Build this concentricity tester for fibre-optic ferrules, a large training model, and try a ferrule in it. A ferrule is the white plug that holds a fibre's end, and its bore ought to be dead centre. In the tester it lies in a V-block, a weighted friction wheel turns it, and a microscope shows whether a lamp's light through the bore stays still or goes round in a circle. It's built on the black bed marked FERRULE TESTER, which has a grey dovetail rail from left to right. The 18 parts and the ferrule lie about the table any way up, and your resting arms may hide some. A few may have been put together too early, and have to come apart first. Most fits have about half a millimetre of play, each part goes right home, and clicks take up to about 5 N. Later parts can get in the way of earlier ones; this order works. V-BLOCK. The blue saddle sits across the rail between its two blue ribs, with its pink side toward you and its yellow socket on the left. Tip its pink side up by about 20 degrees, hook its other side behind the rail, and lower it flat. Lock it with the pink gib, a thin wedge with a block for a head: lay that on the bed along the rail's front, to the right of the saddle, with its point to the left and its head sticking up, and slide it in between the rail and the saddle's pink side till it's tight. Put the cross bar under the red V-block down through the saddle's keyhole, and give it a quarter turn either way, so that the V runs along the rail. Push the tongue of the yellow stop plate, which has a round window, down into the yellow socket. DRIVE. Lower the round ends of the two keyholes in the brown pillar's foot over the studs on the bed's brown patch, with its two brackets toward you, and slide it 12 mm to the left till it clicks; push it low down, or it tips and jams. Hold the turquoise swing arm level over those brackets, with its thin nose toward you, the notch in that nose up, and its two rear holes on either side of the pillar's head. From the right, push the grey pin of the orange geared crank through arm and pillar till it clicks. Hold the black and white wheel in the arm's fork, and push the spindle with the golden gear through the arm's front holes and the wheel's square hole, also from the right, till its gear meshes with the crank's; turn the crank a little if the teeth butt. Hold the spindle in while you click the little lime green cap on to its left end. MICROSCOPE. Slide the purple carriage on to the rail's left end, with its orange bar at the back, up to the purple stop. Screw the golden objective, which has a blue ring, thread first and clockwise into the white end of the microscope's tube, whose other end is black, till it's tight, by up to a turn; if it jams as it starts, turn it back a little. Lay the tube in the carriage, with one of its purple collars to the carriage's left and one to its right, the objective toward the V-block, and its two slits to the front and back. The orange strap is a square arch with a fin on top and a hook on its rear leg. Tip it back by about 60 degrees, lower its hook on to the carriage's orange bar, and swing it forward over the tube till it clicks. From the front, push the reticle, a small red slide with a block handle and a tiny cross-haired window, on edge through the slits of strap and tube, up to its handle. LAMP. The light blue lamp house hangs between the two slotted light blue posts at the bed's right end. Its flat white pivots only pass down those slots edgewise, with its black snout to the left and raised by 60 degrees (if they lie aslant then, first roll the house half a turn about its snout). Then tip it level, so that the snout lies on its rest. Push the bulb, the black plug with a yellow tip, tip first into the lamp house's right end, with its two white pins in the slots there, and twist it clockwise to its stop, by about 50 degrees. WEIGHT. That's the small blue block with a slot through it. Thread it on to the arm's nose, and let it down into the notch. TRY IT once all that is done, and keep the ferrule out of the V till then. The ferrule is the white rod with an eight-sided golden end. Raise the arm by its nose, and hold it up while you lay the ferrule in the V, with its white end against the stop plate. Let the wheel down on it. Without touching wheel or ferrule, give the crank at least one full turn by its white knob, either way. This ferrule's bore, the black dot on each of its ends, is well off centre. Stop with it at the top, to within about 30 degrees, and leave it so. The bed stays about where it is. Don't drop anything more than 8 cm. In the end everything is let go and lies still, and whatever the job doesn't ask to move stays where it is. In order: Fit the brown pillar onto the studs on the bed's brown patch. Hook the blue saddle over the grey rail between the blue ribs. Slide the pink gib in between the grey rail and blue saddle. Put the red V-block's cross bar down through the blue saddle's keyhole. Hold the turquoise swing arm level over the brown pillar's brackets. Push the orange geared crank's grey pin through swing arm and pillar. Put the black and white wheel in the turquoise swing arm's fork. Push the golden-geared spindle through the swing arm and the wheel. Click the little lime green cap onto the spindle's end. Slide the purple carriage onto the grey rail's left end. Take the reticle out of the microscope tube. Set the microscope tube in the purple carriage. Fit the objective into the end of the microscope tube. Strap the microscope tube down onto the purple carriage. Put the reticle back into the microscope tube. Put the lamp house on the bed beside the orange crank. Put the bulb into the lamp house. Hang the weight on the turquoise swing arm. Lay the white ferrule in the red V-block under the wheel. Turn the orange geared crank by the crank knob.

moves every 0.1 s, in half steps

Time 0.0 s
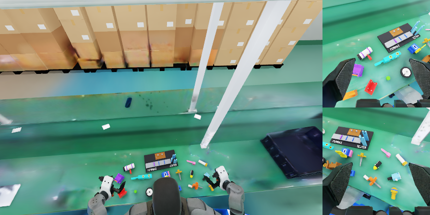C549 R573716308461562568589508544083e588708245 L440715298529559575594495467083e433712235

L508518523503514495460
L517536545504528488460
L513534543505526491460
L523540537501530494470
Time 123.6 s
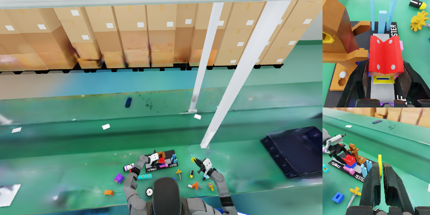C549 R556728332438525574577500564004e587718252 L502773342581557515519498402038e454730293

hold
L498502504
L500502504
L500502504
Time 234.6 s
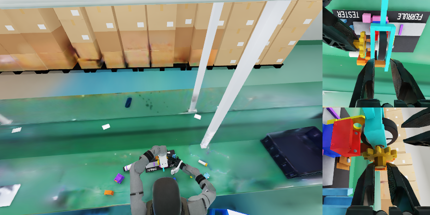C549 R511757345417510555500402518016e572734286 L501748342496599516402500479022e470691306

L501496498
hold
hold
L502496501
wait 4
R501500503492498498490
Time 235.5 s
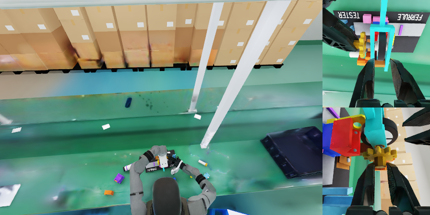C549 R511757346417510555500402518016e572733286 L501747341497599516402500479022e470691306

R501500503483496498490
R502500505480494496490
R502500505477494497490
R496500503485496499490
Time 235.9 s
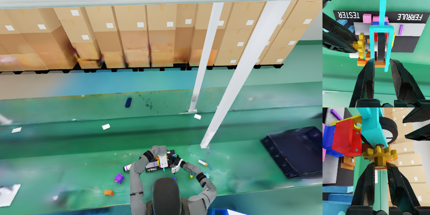C549 R512757346416518551497404529016e573732287 L501747341497599516402500479022e470691306

R494502499491498500490
R489502499
R486500497
R485500494
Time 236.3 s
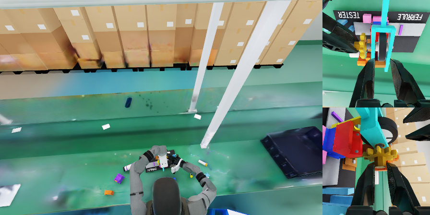C549 R511757346416520551497405532016e572732288 L501747341497599516402500479022e470691306

R485498494502496501490
R489498494
R491500495
R493500496
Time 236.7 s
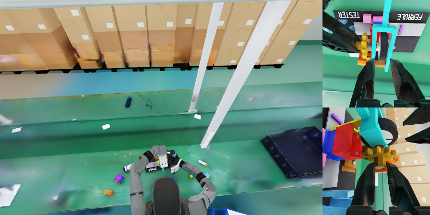C549 R510757346416519551497405532016e572732288 L501747341497599516402500479022e470691306

R493500496
R493500496
R495500497
R496498498
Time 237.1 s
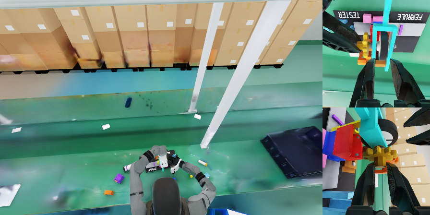C549 R510757346416519550497405531016e572732288 L501747341497599516402500479022e470691306

hold
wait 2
R498500499500500500514
R498500499500500500511
R498500499500500500509
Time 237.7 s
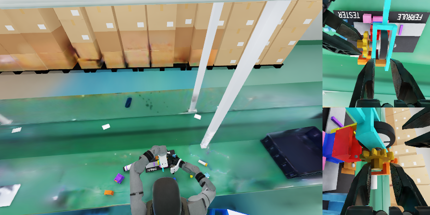C549 R509756345415519550497405531026e572732288 L501747341497599516402500479022e470691306

hold
hold
R502502501
hold
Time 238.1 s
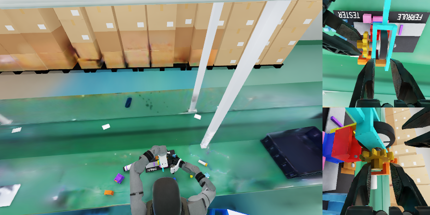C549 R509756346415519550497405531026e572732288 L501747341497599516402500479022e470691306

hold
hold
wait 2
L492484489496500498500
L482468479494502499500
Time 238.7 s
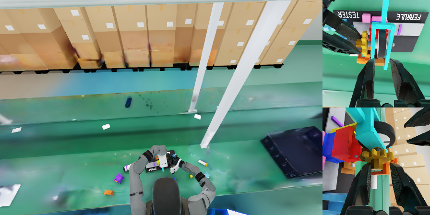C549 R509756346415519550497405531026e572732288 L499745341497599515402500478022e468690305

L461478463488502498512
L448500454482504499512
L447512455482504499507
L449530455481506501500
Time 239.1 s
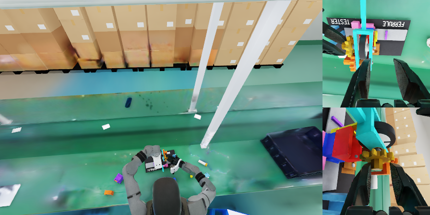C549 R509756345415519550497405531026e572732288 L491744335498600508402500478033e460688303

L447544455481504501500
L446550457482504499500
L448554458484504500500
L449556456485506499500
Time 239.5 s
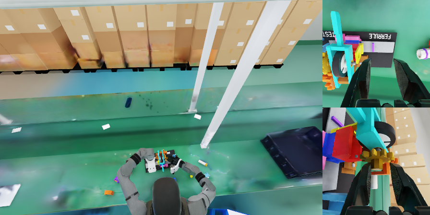C549 R509756345415519550497405531026e572732288 L481751329500600498402499478033e453691300

L451556456485506499500
L453554452486506497500
L456554447484506496500
L457552445484504496500
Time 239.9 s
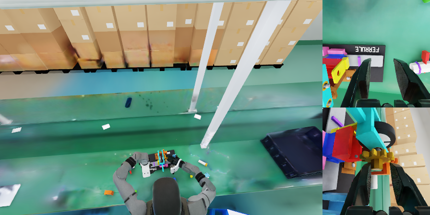C549 R509756345415519550497405531026e572732288 L473759321503599490402500479033e446694297

L459550441484504496500e464532474
L456546438487504495500e462530470
L462540441488506493500
L462532439489506494500
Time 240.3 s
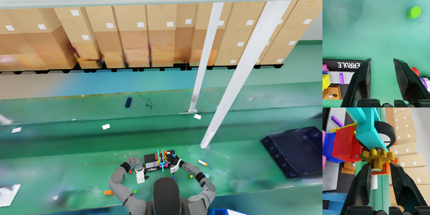C549 R509756345415519550497405531026e572732288 L465767312506598482403502478033e440699292

L461530434488504496500
L461528434488502498500
L475522450489504499500
L481518456491504500500
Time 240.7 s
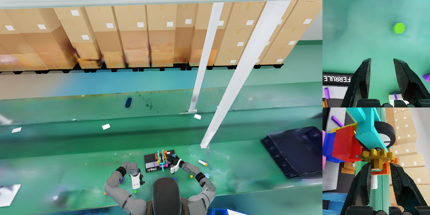C549 R509756345415519550497405531026e572732288 L459770304507597478403502477033e436699287

L480514457493502501500
L479514455493500501500
L482512461493502501500
L487510466493502501500
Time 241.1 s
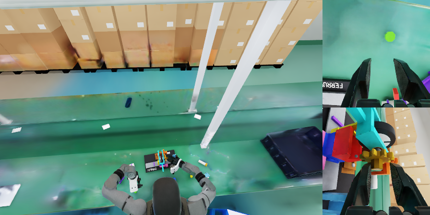C549 R509756345415519550497405531026e572732288 L455771299507597477403502476033e434699283

L489510469493502501500
L491510470494502499500
L493510471494502499500
L495510472494502499500
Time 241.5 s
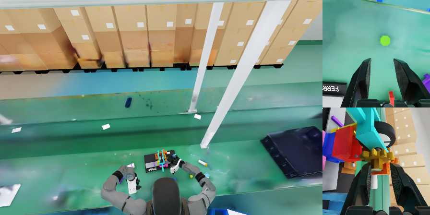C549 R509756345415519550497405531026e572732288 L454771297508597476403502475033e433699282

L495508472493502501500
L494508474493502501500
L496508478493502501500
L497508480494502499500
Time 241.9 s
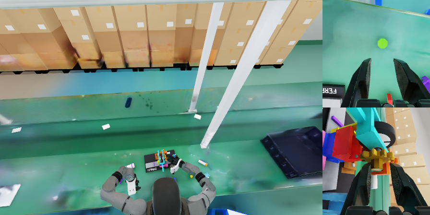C549 R509756345415519550497405531026e572732288 L453772296507597476403501475033e433699281

L499508481494502499500
L501508482494502499500
L500506484496502500500
L500506484496502500500
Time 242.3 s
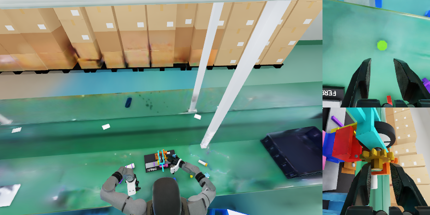C549 R509756345415519550497405531026e572732288 L453772295508596475403501476033e433699281

L499504488
L501504494
L500502496
hold
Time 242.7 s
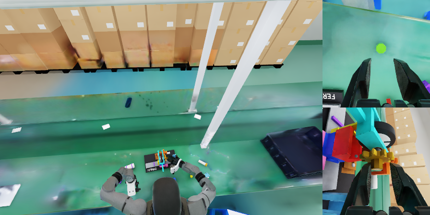C549 R509756345415519550497405531026e572732288 L453773293508596474403501476033e433699281

hold
hold
hold
L502516496497498501500
L502528492497496501500
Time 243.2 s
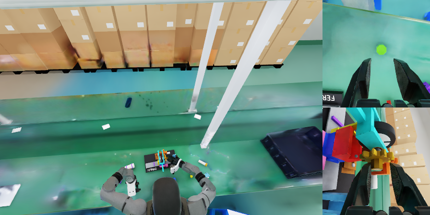C549 R509756345415519550497405531026e572732288 L453774292508596472403501476033e433700281

L501526494
L498522499
L503522499
L501522498
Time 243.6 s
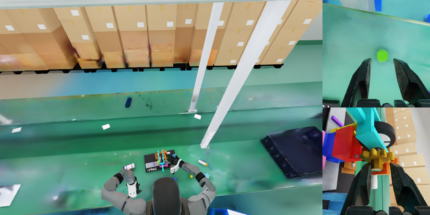C549 R509756345415519550497405531026e572732288 L454778291508596472403501475033e433702282

L500514500
L500512500
L500512500
L501514498
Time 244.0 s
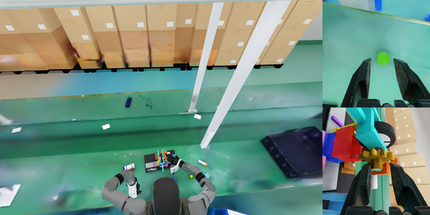C549 R509756345415519550497405531026e572732288 L454780291508596472403501475033e433703282

L501514498
L501514498
L500512500
L499508502500498500467
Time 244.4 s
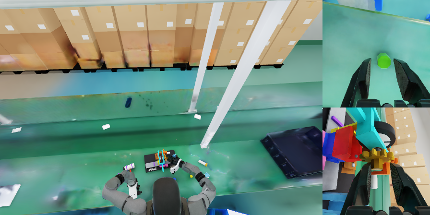C549 R509756345415519550497405531026e572732288 L454782290508596472403501475027e433704282

L499504502500498500467
L500502500500500500481
L498500499500500500483
L500500500500500500483
L500500500500500500483
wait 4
R512498495 L500488500
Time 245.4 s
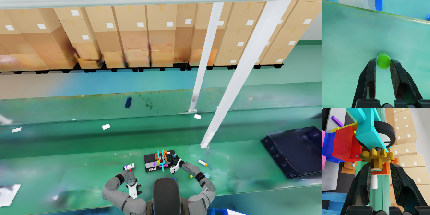C549 R509756345416519550497405531026e572732288 L454782290508596473403501474019e433704282

R522494489 L502474501
R529492484 L502462501
R526488482 L506456497
R528478486502496501500 L532458504499492490490
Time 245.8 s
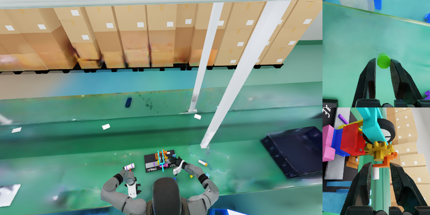C549 R515756343416520550496405531026e576730285 L453777291508596473404500473019e432701281

R531468489503492499500 L561460513501484480490
R523472494503492499500 L560470514503484481490
R520466497508484493475 L565468514501478480490
R524456502514480487475 L570462513497474476490
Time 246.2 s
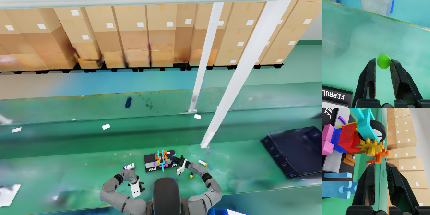C549 R519750342413521545491404527007e579726286 L463772293520595475407510463019e432700280

R523464503512482486487 L561466513496478478490
R502496505511484488500 L556466510492476477490
R482522508512484486500 L559464509486474475490
R477540513513486480500 L562458511482470470490
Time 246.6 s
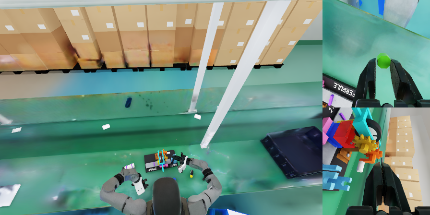C549 R518748343410524537481403517000e578723290 L472767293536589473416518449019e432700280

R481548510511490479500 L560458514481470467490e498512499
R490542510509494480500 L552460521483468468490e498516499
R494534511508496481500 L550458525484468466490
R492528511504498488500 L546456534486468467490
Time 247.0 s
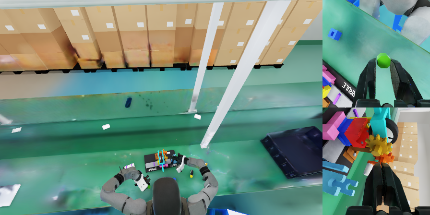C549 R516755345412532534470405511000e574724293 L480762296555578472431524432019e432702280

R483524511 L539460532484468466490
R487516507 L535462537484468466490
R495508504 L530462541484466466490
R500502504 L526462544486466467490
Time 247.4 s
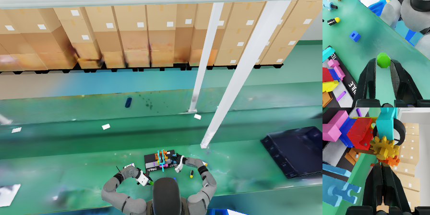C549 R514757345412533534469406511000e572725294 L485757301572565477450526417019e433704281

L523462546486464467490
L519464549486466467490
L515464551486464467490
L510464553488464468490
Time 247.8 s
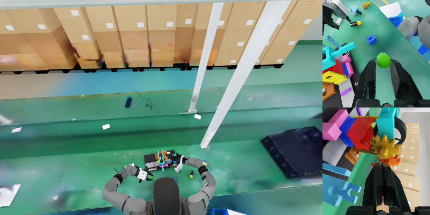C549 R514757346412533534468406511000e572725295 L488754308586550487473522406019e433706282

L506464553488464468490
L503466554488466468490
L500466555488466468490
L496468554486466467490
